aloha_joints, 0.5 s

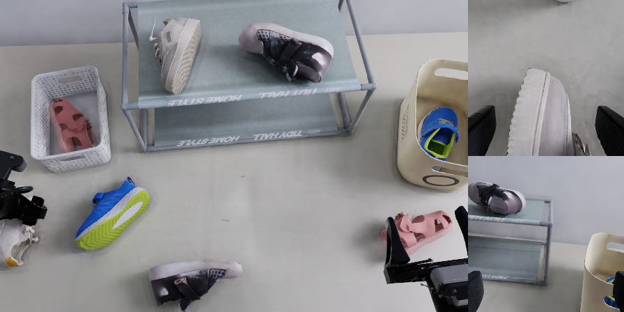R joints 8 2 0 6 9 -10, 187 -280 243, 99 11 -8, 12 -99 7, 100. L joints 30 99 -47 -18 32 61, 281 443 42, 23 1 -97, -25 -97 -7, 82. Camera 9 8 855, 43 0 -90, 0 -100 0
[0.521, 1.736, -0.815, -0.312, 0.551, 1.071, 0.83, 0.144, 0.029, -0.005, 0.112, 0.164, -0.166, 1.00]

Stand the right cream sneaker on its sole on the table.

[0.521, 1.745, -0.815, -0.312, 0.551, 1.081, 0.79, 0.144, 0.029, -0.005, 0.112, 0.164, -0.166, 1.00]
